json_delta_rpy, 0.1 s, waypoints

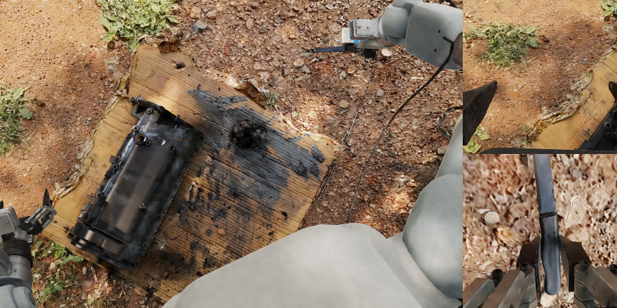R 461 -512 61, 23 2 -97, 90 -39 20, 18. L 408 387 234, 79 -15 -60, -16 -99 4, 101. Camera 124 9 1341, 16 -7 -98, -41 -91 0

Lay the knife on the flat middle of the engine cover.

{"right": {"position": {"x": -5.8, "y": 46.1, "z": 11.8}, "rotation": {"roll": 1.2, "pitch": 0.2, "yaw": 3.2}, "grip": 0.00}, "left": {"position": {"x": 0.0, "y": 0.1, "z": -0.1}}}
